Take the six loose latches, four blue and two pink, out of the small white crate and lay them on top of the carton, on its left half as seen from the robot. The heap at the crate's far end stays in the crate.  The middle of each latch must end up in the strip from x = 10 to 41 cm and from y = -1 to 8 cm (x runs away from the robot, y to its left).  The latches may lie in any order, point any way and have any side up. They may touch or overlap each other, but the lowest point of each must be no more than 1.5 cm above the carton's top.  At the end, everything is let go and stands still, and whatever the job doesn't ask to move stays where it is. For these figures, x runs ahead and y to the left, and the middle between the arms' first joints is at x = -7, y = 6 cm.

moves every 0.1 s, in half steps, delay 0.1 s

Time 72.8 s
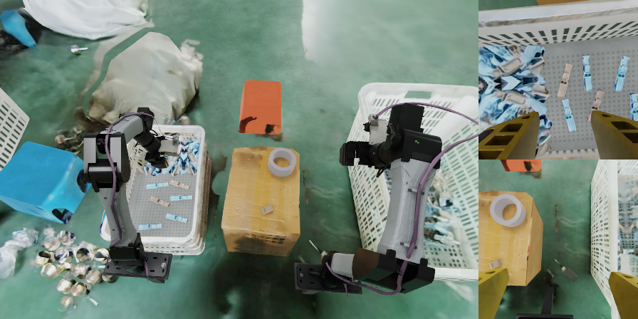C558 R589659355503589545600500494094 L431730392536593497492499400047

L506568494500538500500
L504572494500534500500
L504586492498532500500
L505568486496524500500
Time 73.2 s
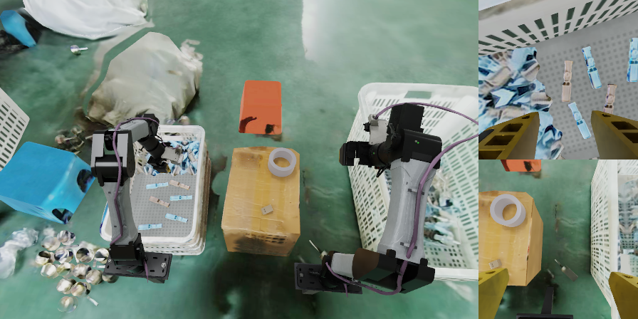C558 R589659355503589545600500494094 L431741393534594492474501403047

L505570484494516500500
L505572482494510498500
L505582478492506498500
L504586470488504499500
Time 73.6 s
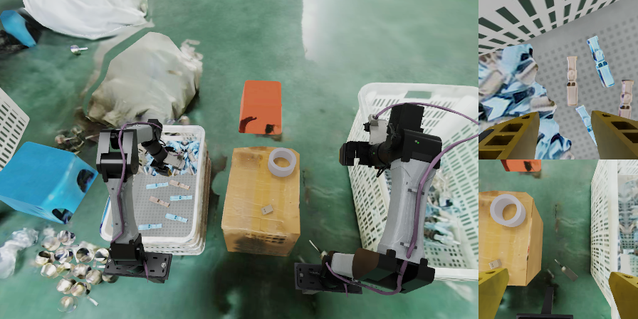C558 R589659355503589545600500494094 L431751394532594492467503406047

L504572472490502499500
L505558478492502498500
L507548478492502498500
L507542476490502499500
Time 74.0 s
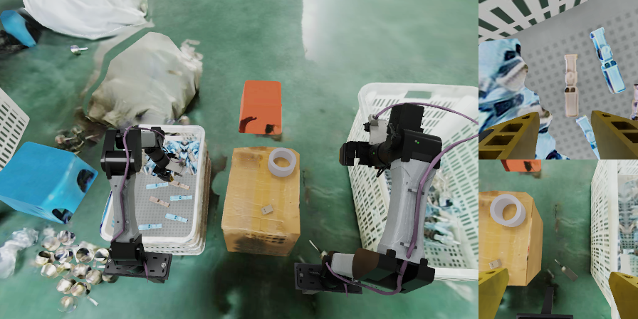C558 R589659355503589545600500494094 L431760394532594492467503406047

L506538472488502497500
L506532470488502497500
L506530470488502497500
L506530470488502497500
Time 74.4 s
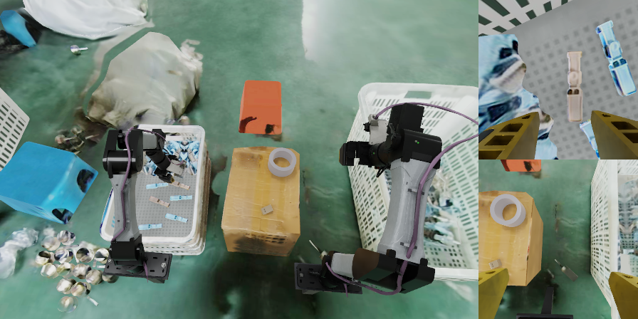C558 R589659355503589545600500494094 L431764394532595493467504406047

L506528468486502497500
L506528466486502497500
L506526468486502497500
L506520470486502497500
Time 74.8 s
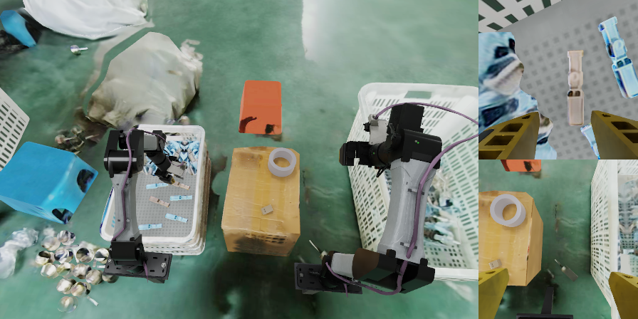C558 R589659355503589545600500494094 L431766394532595493467504406047

L506518470486502497500
L506514470488502497500
L506512472488502497500
L506512472488502497500
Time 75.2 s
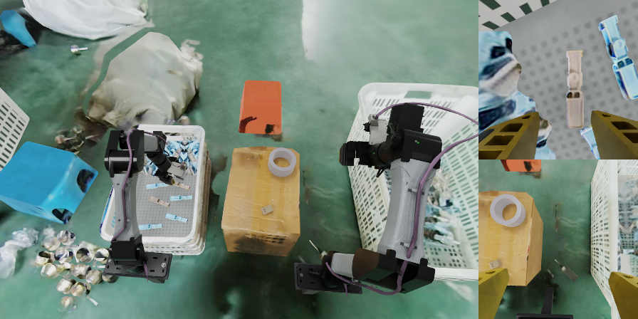C558 R589659355503589545600500494094 L431767394532595493467504406047

L506512470486502497500
L506512470486502497500
L506512470486502497500
L506512470486502497500
L506512470486502497500
L506508472488502497500
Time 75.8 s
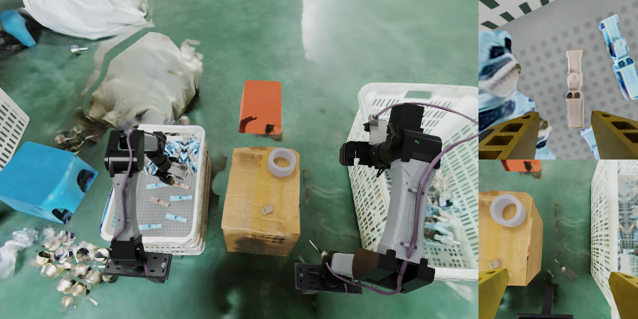C558 R589659355503589545600500494094 L431768393532595492467503406047

L505502480492500498500
L505496490
L506496492
L506496492
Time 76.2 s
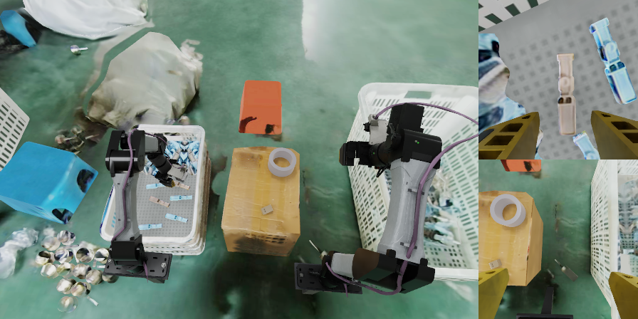C558 R589659355503589545600500494094 L431769391532594489466500406047

L504496492
L504496492
L504496492
L504496492
L504496492
L504496494
L504496494
L504496498
L504496498
L502496498
L502496500
L502496500
L502496500
L502496500
L502496500
L502496500
L502496502
L502496502
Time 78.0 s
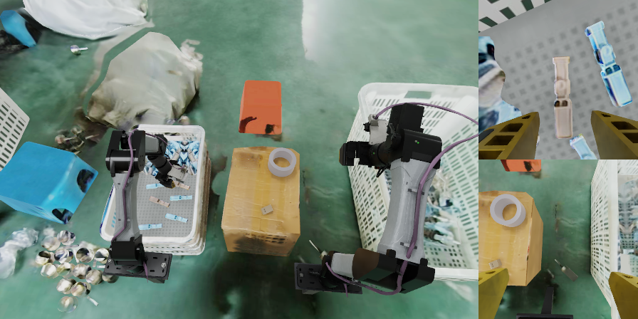C558 R589659355503589545600500494094 L432770390532594487466499406047

L502494502
L502508502
L502520502
L500526502500496498500
L500534502
L500534504
L500532506
L501526510
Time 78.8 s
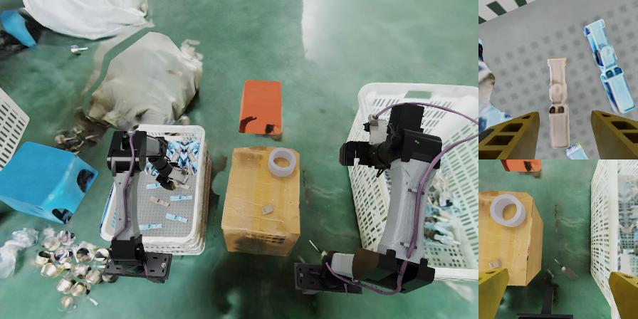C558 R589659355503589545600500494094 L432773389532594486466497406047

L499526512
L499526512
L499524512
L499516514
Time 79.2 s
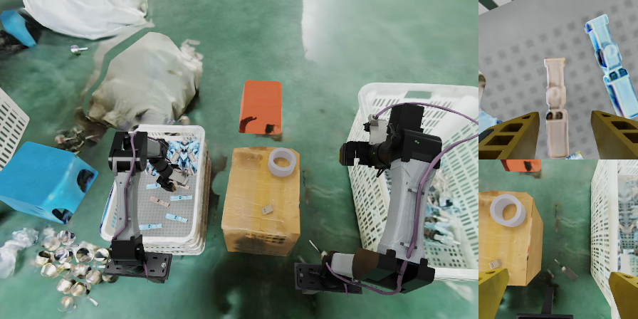C558 R589659355503589545600500494094 L432776388532594486467497406047

L499510516
L499508516
L499508516
L499508516
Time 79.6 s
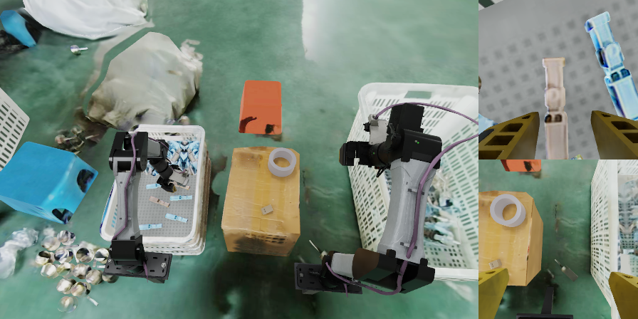C558 R589659355503589545600500494094 L432776388532594486467497406047

L501508514
L501506512
L501506512
L499506510
L499506510
L499506510
L499506510
L501506510
L500504508
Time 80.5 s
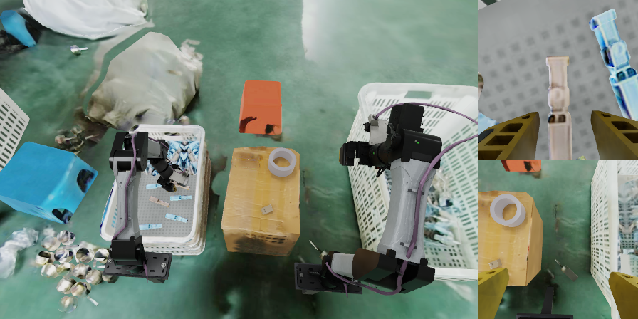C558 R589659355503589545600500494094 L432777389532594487467498406047

L500502508
L498502508
L498502508
L498502508
L500502508
L500502508
L500502506
L500502504
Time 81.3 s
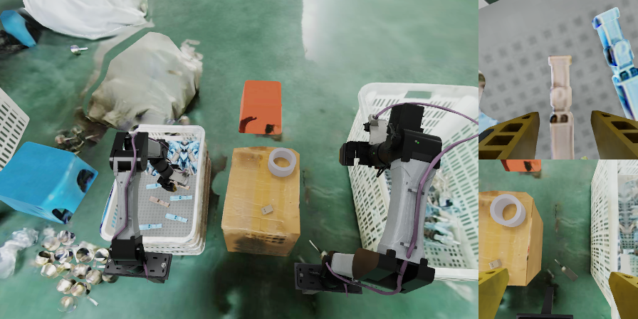C558 R589659355503589545600500494094 L432777389532594487467499406047

L500502504
L500502504
L500502504
L500502504
L498502504
L498502504
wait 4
L500500500500500500460
L500500500500500500460
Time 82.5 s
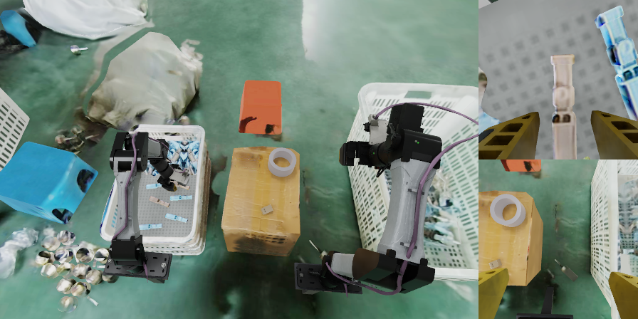C558 R589659355503589545600500494094 L432777390533594488467499406037

L500500500500500500473
L500500500500500500482
L500500500500500500482
L500500500500500500482
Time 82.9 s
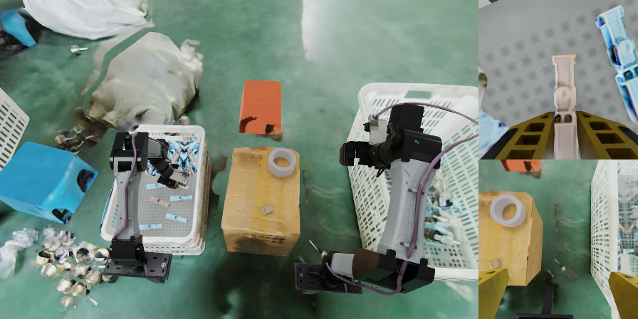C558 R589659355503589545600500494094 L432777390533594488467499406018

L500478500
L502456500
L504414500
L504370500
L508332504502496500490
L514320499
L527328486498492500490
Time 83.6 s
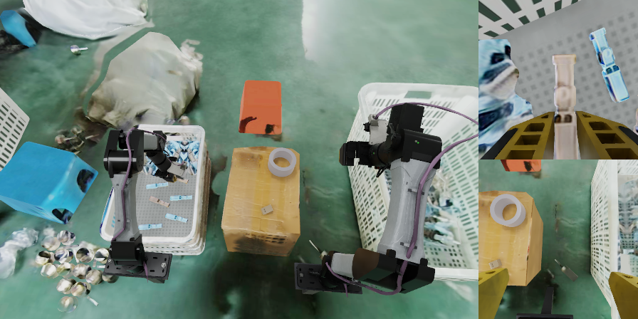C558 R589659355503589545600500494094 L432761392533594491468502405018

L539338478494490498490
L565354480494486498490
L585364487496482498490
L594394492498482498490
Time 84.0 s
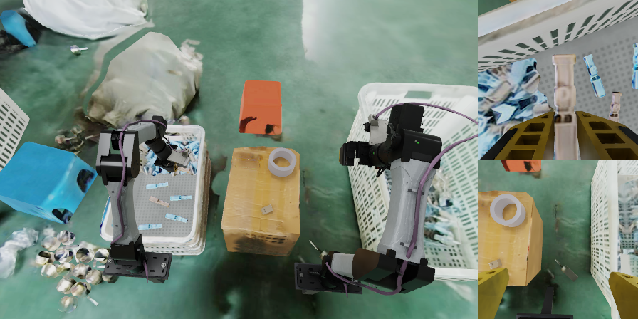C558 R589659355503589545600500494094 L439740392533594492472502404018

L594418494498482498490
L586438497500482498490
L558452501500482500490
L560450506504484500490
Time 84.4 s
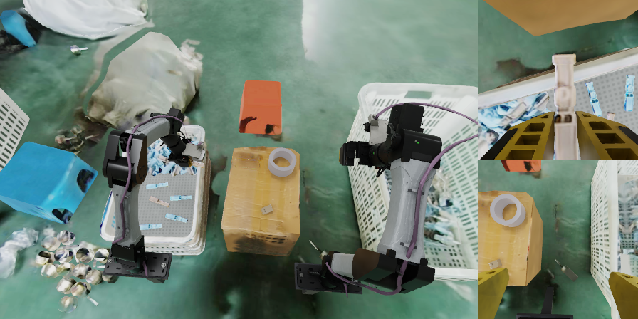C558 R589659355503589545600500494094 L456731391534594492478500402018

L569446512506484498490
L581444513508484498490
L567454510508488500490
L567460508506488500490
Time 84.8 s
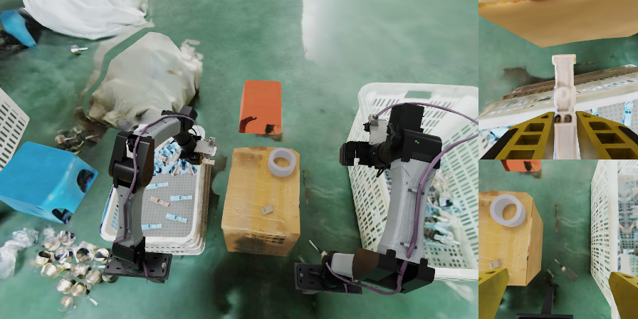C558 R589659355503589545600500494094 L466727392535594495483501402018

L567464512506486500490
L577464517506484502490
L559476515504486502490
L563488508502488504490
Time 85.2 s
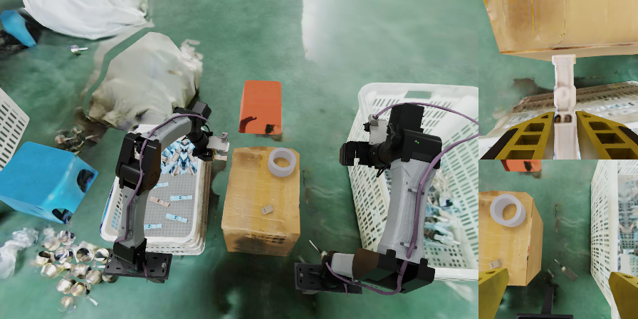C558 R589659355503589545600500494094 L478721394537593499487504401018

L562494506500488506490
L575490512502488506490
L557490513504488506490
L560498506504490506490
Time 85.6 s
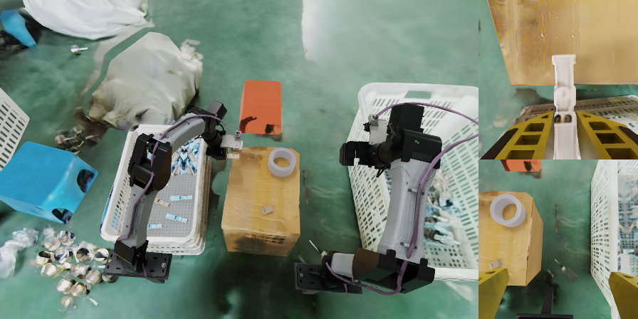C558 R589659355503589545600500494094 L491721394537593499490503401018

L558508507504490506490
L565514512504492506490
L553526511504494506490
L539528508504494504490
